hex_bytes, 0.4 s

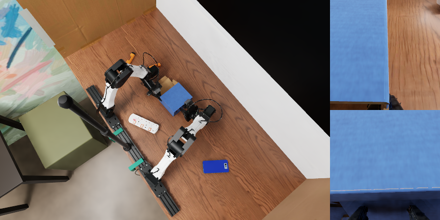R 134 1285 426, -59 49 64, 75 6 65, 30. L -11 1277 484, 61 35 -72, -76 0 -65, 2. Camera 1349, 1 95 31, 100 -1 0

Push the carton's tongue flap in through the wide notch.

76A7FF6AF8037FB7EBB0680580B80F800800800FFF
